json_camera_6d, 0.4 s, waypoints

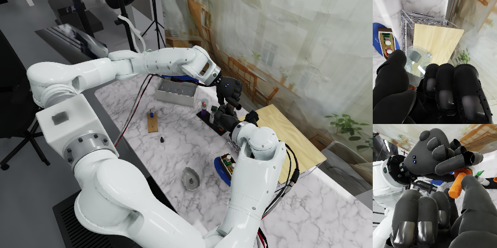R 159 -49 775, 34 -30 89, 92 32 -24, 25, tips 2 -125 192, 18 -150 188, 11 -119 114, 15 -111 103, 21 -115 96. L 187 -80 852, 12 55 83, 96 15 -24, 41, tips -34 129 204, -27 173 203, -11 118 119, -7 114 105, 2 117 92. Camera 964, 0 -60 -80
{"right": {"position": [0.159, -0.049, 0.775], "rotation": [0.220, -0.899, -0.380, 0.915, 0.325, -0.239], "gripper": 0.025, "thumb": [0.002, -0.125, 0.192], "index": [0.018, -0.150, 0.188], "middle": [0.011, -0.119, 0.114], "ring": [0.015, -0.111, 0.103], "little": [0.021, -0.115, 0.096]}, "left": {"position": [0.187, -0.080, 0.852], "rotation": [0.253, -0.825, 0.505, 0.959, 0.147, -0.241], "gripper": 0.041, "thumb": [-0.034, 0.129, 0.204], "index": [-0.027, 0.173, 0.203], "middle": [-0.011, 0.118, 0.119], "ring": [-0.007, 0.114, 0.105], "little": [0.002, 0.117, 0.092]}}

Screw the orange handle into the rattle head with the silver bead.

{"right": {"position": [0.158, -0.049, 0.775], "rotation": [0.223, -0.898, -0.380, 0.914, 0.328, -0.238], "gripper": 0.000, "thumb": [0.007, -0.129, 0.190], "index": [0.020, -0.144, 0.183], "middle": [0.011, -0.119, 0.114], "ring": [0.015, -0.111, 0.103], "little": [0.021, -0.115, 0.096]}, "left": {"position": [0.187, -0.080, 0.852], "rotation": [0.253, -0.825, 0.504, 0.959, 0.147, -0.241], "gripper": 0.000, "thumb": [-0.034, 0.129, 0.204], "index": [-0.028, 0.173, 0.203], "middle": [-0.011, 0.118, 0.119], "ring": [-0.007, 0.114, 0.105], "little": [0.002, 0.117, 0.092]}}
